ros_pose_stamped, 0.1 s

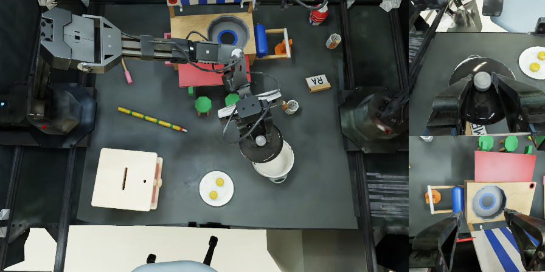R 192 -109 283, -24 19 -95, -14 96 23, 59. L -93 -106 152, -75 -37 -55, -29 93 -23, 26. Camera -239 26 818, 22 1 -97, 2 -100 -1
right_pose: {position: {x: 0.1919, y: -0.1088, z: 0.2825}, orientation: {x: 0.082, y: -0.985, z: -0.106, w: 0.113}}
right_gripper: {position: 0.0587}
left_pose: {position: {x: -0.0929, y: -0.1061, z: 0.1521}, orientation: {x: 0.079, y: -0.877, z: 0.170, w: 0.443}}
left_gripper: {position: 0.0261}

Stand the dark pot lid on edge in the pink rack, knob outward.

right_pose: {position: {x: 0.1921, y: -0.1086, z: 0.2825}, orientation: {x: 0.082, y: -0.985, z: -0.106, w: 0.113}}
right_gripper: {position: 0.0596}
left_pose: {position: {x: -0.0690, y: -0.0748, z: 0.1717}, orientation: {x: 0.026, y: -0.888, z: 0.196, w: 0.415}}
left_gripper: {position: 0.0156}
